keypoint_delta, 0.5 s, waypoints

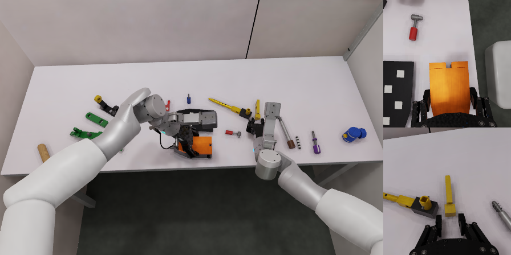R 235 843 473, 11 50 86, 99 0 -12, 27. L 5 810 364, 49 87 0, 0 0 -100, 64. Camera 867, -1 88 47, 100 1 0

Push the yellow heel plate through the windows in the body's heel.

R501504513529501497475501504 L500500500500500541500500459
